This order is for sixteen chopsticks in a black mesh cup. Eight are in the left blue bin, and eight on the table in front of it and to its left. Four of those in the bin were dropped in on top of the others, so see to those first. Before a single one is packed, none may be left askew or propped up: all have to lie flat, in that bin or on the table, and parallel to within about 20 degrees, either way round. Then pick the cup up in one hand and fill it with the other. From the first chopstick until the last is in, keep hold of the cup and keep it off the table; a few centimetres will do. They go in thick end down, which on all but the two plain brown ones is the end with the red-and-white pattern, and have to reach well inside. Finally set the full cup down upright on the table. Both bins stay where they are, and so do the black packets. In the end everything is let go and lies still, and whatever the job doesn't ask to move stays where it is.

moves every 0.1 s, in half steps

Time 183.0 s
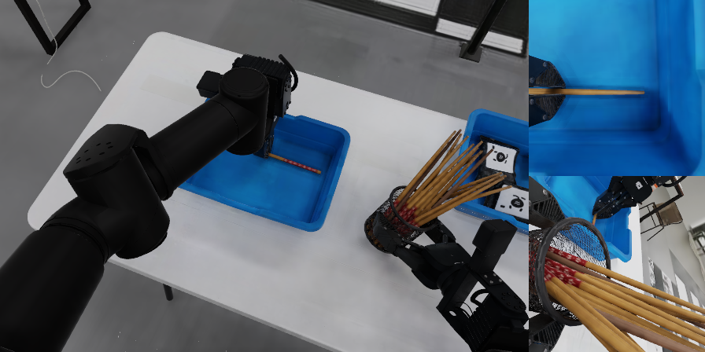C562 R565687327466541585591536520086e575653189 L505708370501600499538500592008e465618299

L493496505501502504491
L496498503500500502495
L500498502500500500495
L502498500500500500495
hold
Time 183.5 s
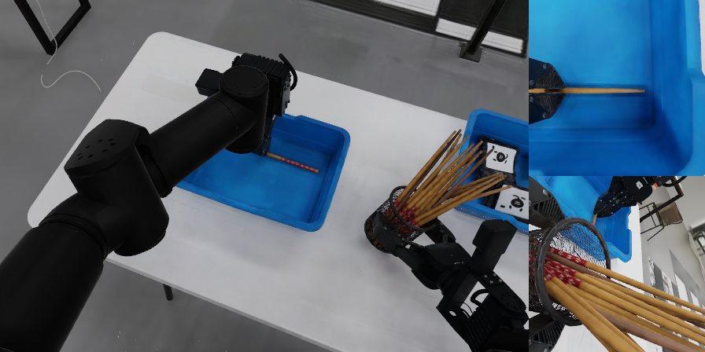C562 R565687327466541585591536520086e575653189 L504708370500600500538501592006e464617300

hold
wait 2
L500476500502502500495
L500454500
L500416502504506499495
L502384502504508499495
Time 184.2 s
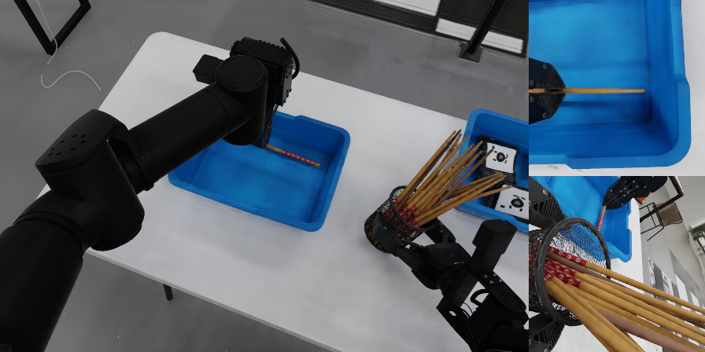C562 R565687327466541585591536520086e575653189 L504699370499600500540501592006e457617301

L505366505508510498495
L509362506508510498495
L534380487518526500495
L554396473529542504495
L577430448531556504495
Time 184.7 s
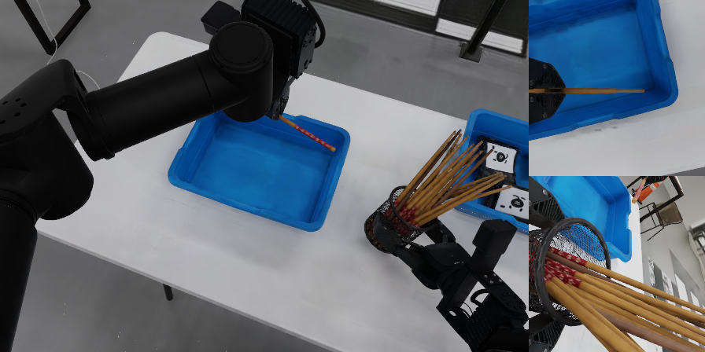C562 R565687327466541585591536520086e575653189 L512666366500599516561487578006e444605306

L585446444536560505495
L588456440536560505495e489472508
L590454437536562505495e496464511
L584450442538562505495
L588452440538560505495
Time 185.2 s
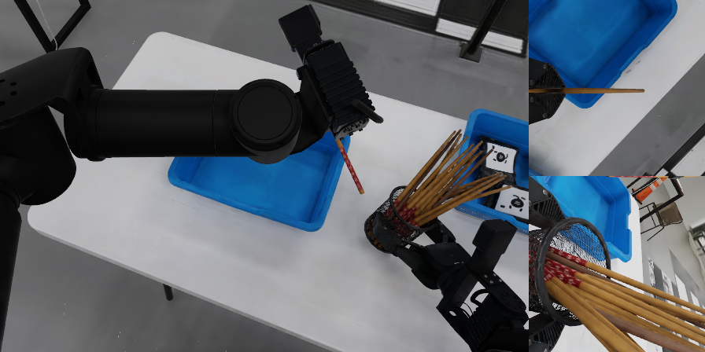C562 R565687327466541585591536520086e575653189 L533654353512590543591473532006e442600308

L586454440536558505495
L591454437536560505495e520460510
L590452439536560505495e522454510
L588450440536562505495
L586452440536560505495
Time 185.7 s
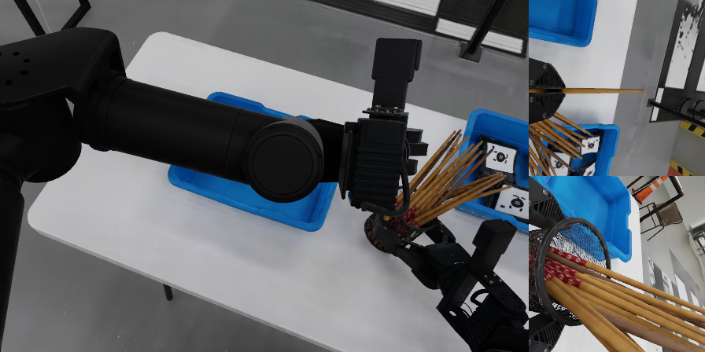C562 R565687327466541585591536520086e575653189 L558640336540571558591478465006e448591310

L586452440538558505495
L595470455538560505495
L598490472536560505495
L585522508530546506495
L576542532525536505495e544510495
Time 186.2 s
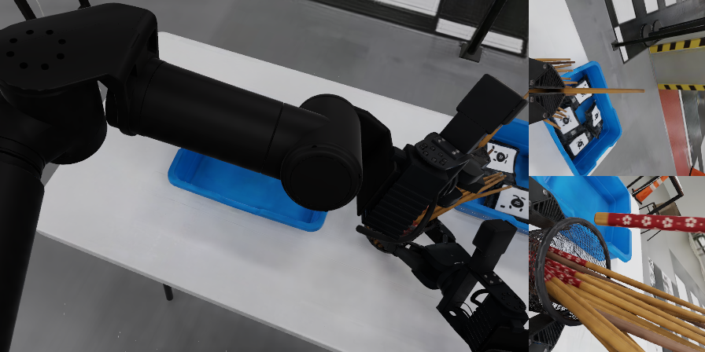C562 R565687327466541585591536520086e575653189 L584637329566555550561499421006e458584310

L549542531517524505495e530518496
L526534519507512503495
L512516508502506502495
L503508504
hold
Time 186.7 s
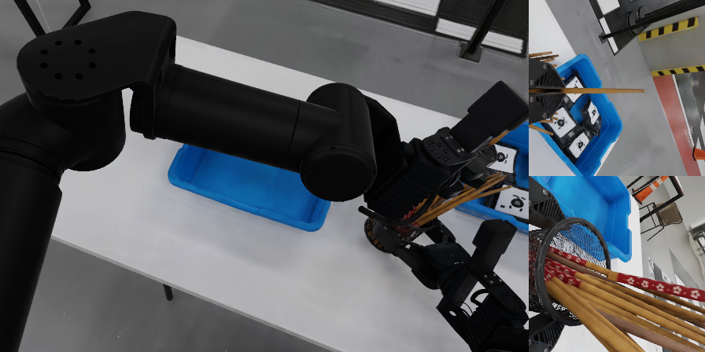C562 R565687327466541585591536520086e575653189 L589642333570553548554505416006e462587309

hold
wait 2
L489524494
L479544488
L466574480
L461586477
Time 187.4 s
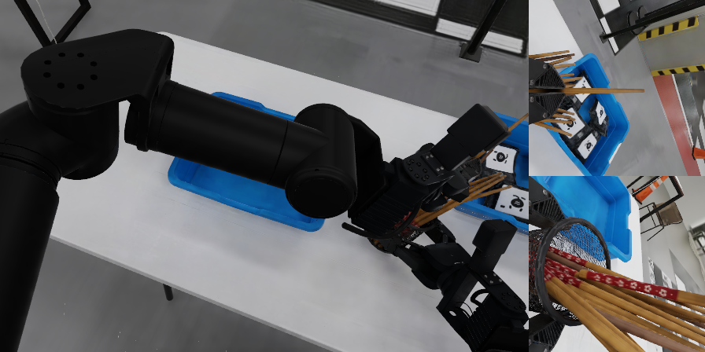C562 R565687327466541585591536520086e575653189 L586649331570553548553505416006e459590309

L458588476
L460582475e472556491
L470558483e478544492
L481540487
L495514495498498498514
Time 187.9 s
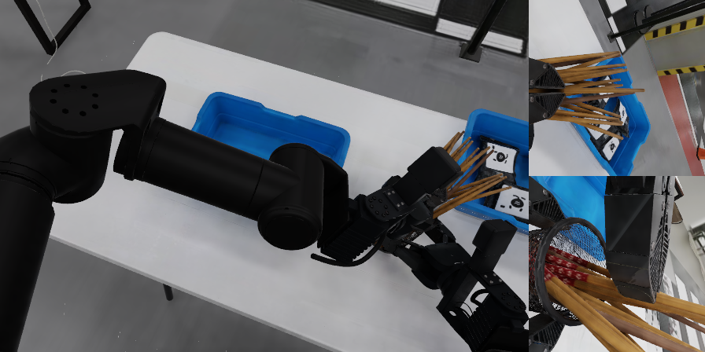C562 R565687327466541585591536520086e575653189 L578665327570553548553505416007e454601308

L495508497498500500511
L498502498500500500508
hold
hold
hold
L481486487
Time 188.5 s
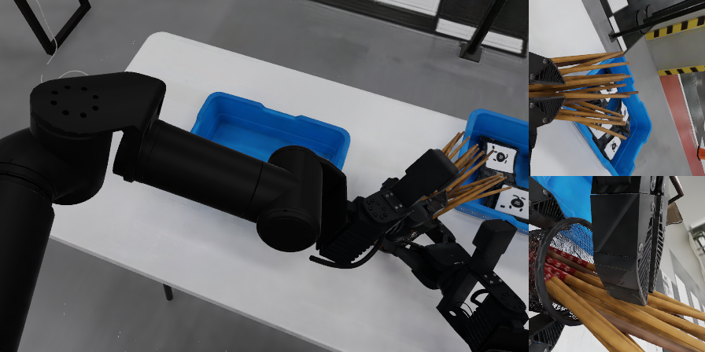C562 R565687327466541585591536520086e575653189 L577666326570554547554505416016e451600308

L465474476
R500500500502500498490 L422460479
R500502498503500493490 L387452484
R497510495507500486490e517494480 L365468517
R495512493510500480490e519494474 L365482537e353482460
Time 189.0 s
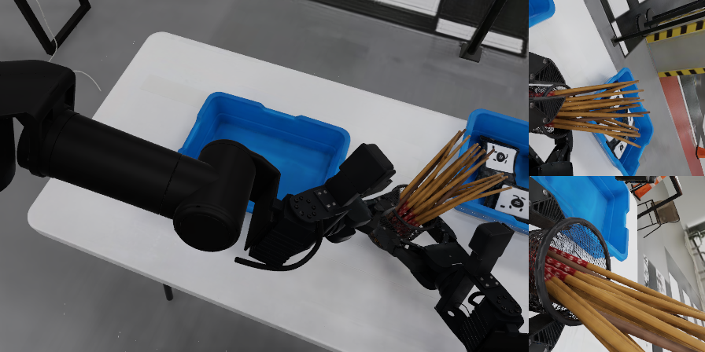C562 R565687327469539587594528521086e576652187 L552658325570554547553505415016e429595306

R491520487508498478490 L372494546e368490449
R491518487510498480490 L389494538
R494516489510500480490 L425496525
R494520489508500478490 L451496520
R492526489508498480490 L481496506
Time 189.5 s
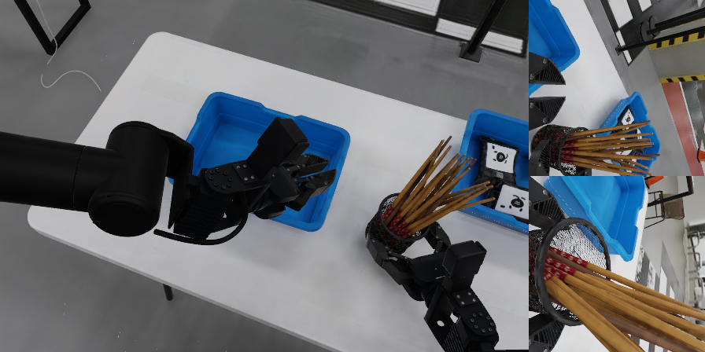C562 R564690326476535590597507523086e577652183 L531657332570554547554505416016e407592296

R494534491509500482490 L495498503
R496540493504500491490
R495536495
R500524498
R498512500
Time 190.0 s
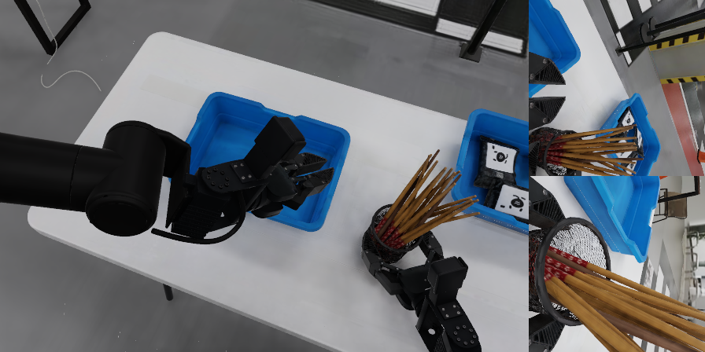C562 R563698324478534591597501523086e575652182 L531657332570554548554505416016e406592296

R498504502e511496504
Re511496502
hold
hold
hold
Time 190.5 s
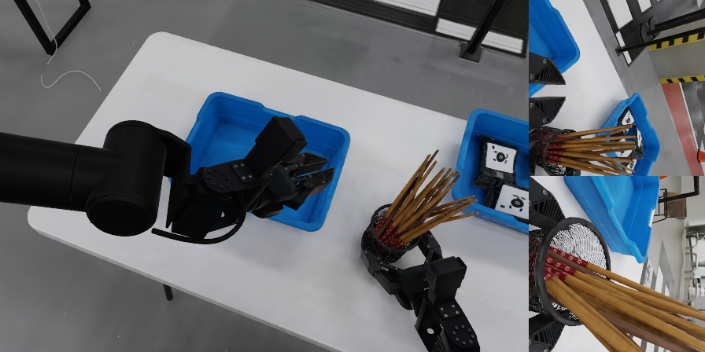C562 R563698324478534591597501523086e576652182 L531657332570554548554505416016e406592296

R500500500500500498522
R502500500500500498522
R504496489500500498520
R506494476500500498510
R513486451
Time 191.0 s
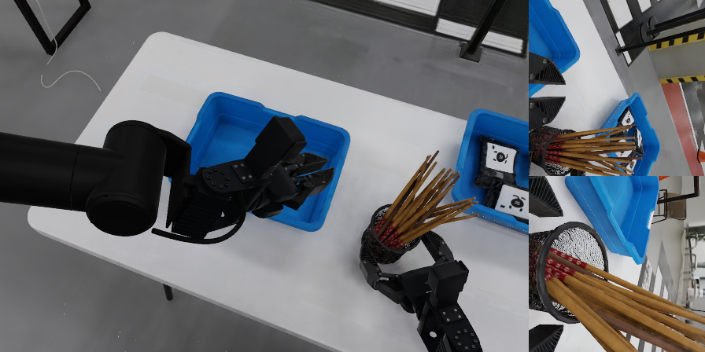C562 R563696323478534591597500524107e577651180 L531657332570554548554505416016e406592296

R519482431
R521480422
R519480423
R517482431
R516486438
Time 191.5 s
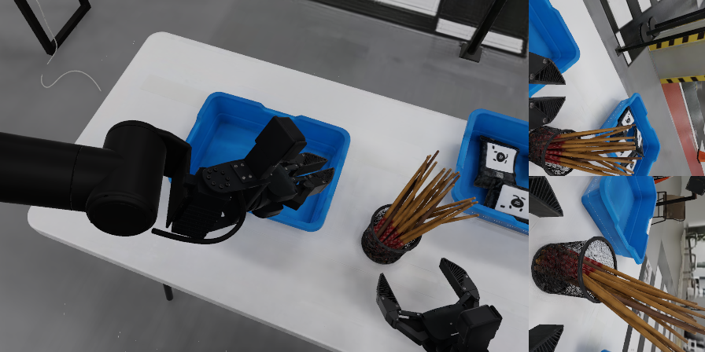C562 R568689304478534592597500524107e582645163 L531657332570554548554505416016e406592296

R511492455
R508496470
R503498485
R503500495
hold
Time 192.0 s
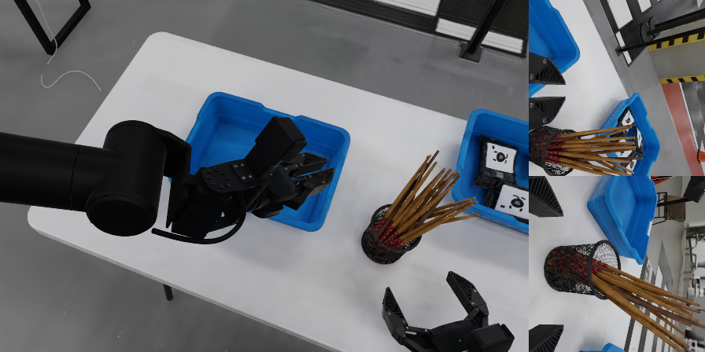C562 R569688299478534591597500524107e583642158 L531657332570554548554505416016e406592296

hold
hold
hold
hold
hold
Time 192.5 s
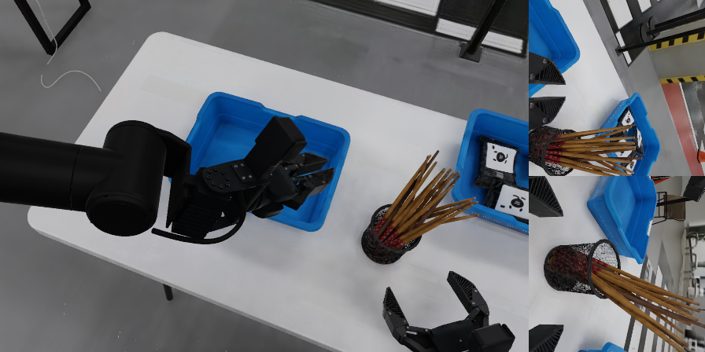C562 R569688300478534591597500523107e583642158 L531657332570554548554505416016e406592296

hold
hold
hold
hold
hold
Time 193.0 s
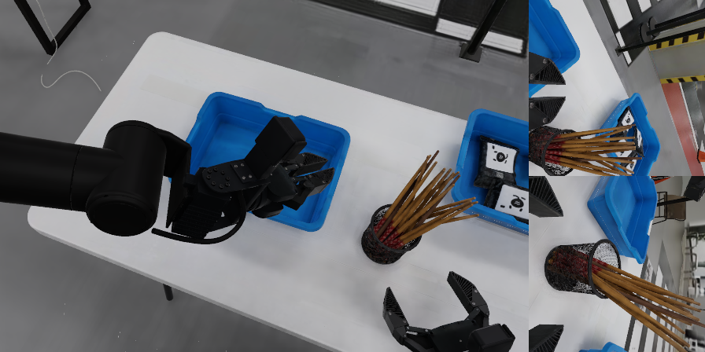C562 R569688299478534591597500523107e583642157 L531657332570554548554505416016e406592296

done
